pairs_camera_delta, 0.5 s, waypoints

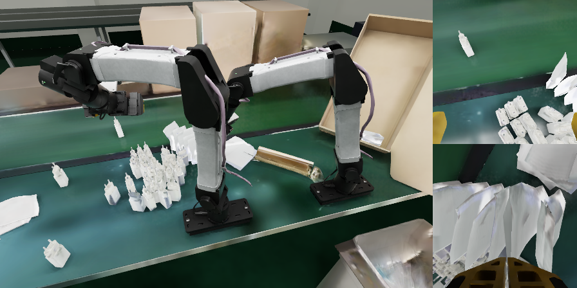R -26 -24 759, -32 50 80, 72 68 -13, 0. L -284 -104 665, -4 4 100, 100 -5 4, 94. Camera 613, 0 -76 -65

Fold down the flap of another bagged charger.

R: position x=+12 y=+20 z=+6 rotation rx=-0.4 ry=-1.6 rz=+0.9 | L: position x=-1 y=-1 z=+0 rotation rx=-0.4 ry=+0.4 rz=-0.2
